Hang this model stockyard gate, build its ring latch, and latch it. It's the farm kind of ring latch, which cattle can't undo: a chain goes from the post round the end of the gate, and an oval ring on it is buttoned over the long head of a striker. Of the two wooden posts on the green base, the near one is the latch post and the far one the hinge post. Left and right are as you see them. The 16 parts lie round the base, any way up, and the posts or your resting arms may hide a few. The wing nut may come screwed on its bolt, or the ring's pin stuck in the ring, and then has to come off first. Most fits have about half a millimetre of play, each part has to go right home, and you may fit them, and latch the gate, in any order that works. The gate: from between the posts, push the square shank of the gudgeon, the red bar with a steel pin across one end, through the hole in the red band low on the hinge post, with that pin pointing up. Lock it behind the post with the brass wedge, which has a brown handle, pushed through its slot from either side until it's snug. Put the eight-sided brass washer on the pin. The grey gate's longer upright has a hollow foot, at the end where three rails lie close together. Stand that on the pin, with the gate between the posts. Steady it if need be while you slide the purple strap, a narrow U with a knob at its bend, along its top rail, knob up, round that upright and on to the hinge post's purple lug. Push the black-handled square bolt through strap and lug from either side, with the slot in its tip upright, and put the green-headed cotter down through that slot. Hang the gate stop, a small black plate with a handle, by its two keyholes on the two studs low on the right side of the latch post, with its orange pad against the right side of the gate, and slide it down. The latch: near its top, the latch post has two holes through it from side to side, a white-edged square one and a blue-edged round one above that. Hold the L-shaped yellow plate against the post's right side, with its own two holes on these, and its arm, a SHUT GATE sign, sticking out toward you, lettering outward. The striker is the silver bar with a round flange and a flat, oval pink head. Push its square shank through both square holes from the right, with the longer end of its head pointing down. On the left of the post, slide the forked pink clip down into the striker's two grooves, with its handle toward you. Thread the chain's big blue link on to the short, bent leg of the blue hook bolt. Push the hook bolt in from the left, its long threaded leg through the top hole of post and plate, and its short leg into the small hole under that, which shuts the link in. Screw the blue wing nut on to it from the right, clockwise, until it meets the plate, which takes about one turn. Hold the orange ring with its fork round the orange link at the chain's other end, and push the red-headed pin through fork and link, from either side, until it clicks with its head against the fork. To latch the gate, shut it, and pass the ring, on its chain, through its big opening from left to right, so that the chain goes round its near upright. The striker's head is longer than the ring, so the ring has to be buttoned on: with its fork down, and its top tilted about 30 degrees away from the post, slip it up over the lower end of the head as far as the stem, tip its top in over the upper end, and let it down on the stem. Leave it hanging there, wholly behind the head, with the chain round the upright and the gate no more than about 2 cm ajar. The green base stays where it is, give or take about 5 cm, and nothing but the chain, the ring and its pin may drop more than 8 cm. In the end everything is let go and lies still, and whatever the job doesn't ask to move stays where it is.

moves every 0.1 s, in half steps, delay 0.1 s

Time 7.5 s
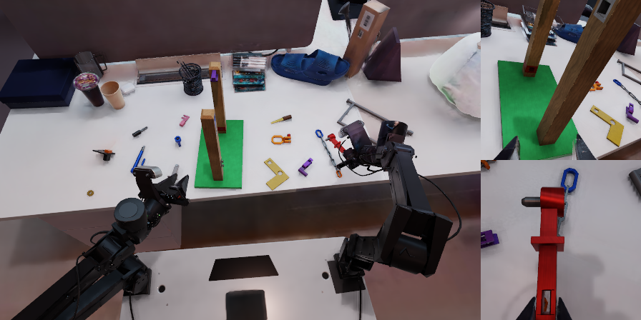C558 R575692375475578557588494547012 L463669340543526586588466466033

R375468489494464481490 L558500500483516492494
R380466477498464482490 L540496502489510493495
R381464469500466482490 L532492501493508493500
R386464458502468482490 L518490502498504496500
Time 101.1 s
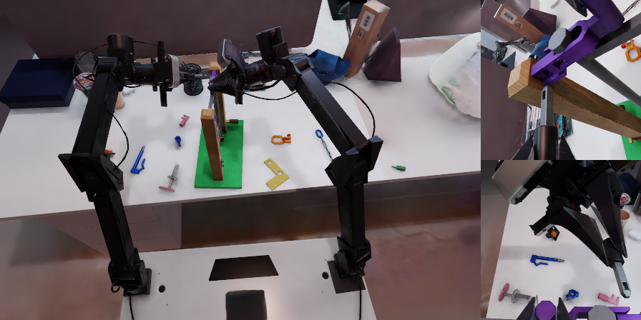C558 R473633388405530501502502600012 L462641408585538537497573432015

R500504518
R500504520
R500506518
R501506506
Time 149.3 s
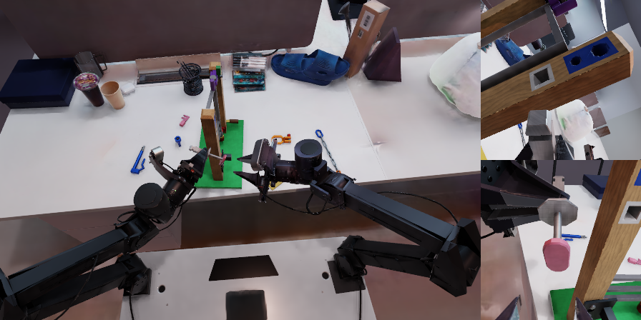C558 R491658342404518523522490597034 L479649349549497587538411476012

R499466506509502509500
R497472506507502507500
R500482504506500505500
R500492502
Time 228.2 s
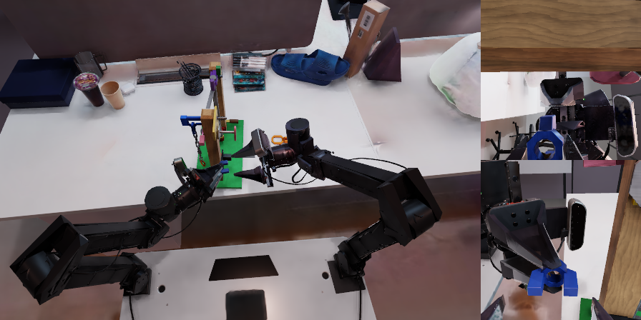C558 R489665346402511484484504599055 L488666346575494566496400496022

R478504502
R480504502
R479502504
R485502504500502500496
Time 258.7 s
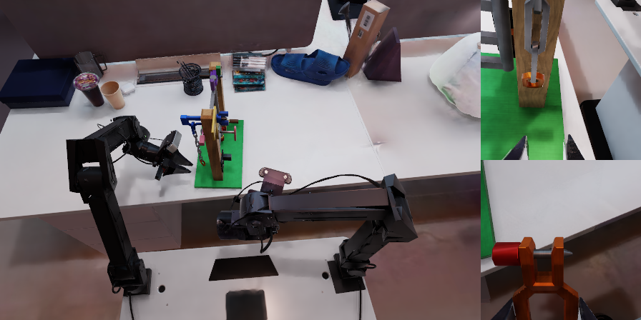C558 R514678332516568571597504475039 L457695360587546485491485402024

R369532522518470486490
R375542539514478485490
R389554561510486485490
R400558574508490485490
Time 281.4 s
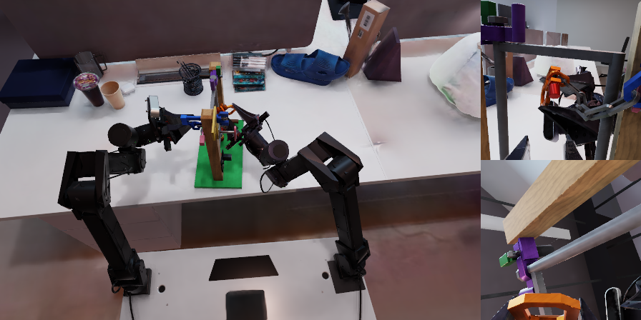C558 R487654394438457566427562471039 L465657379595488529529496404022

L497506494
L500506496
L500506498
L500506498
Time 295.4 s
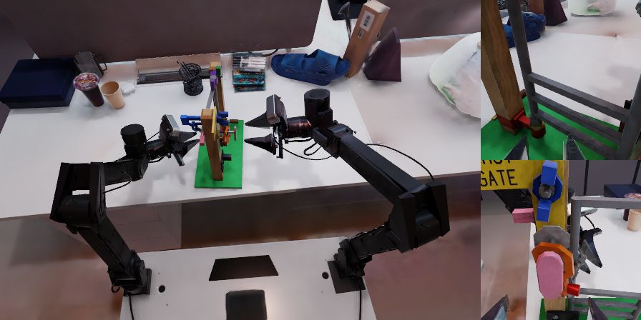C558 R497648362401514501502502600051 L464683383585520548548507412024

hold
hold
hold
hold
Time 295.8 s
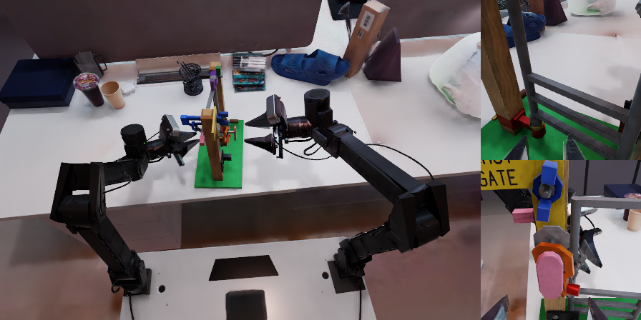C558 R497648362401514501502502600051 L464683383585520548548507412024

hold
hold
hold
hold
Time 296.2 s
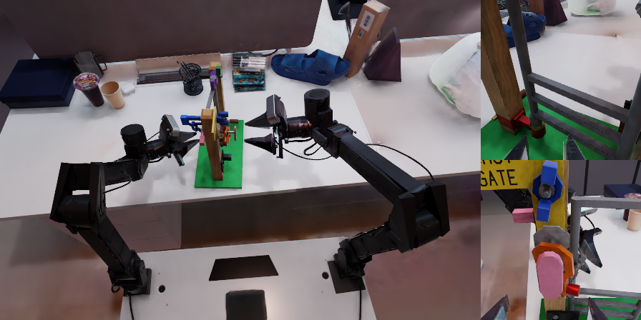C558 R497648362401514501502502600051 L464683383585520548548507412024

done
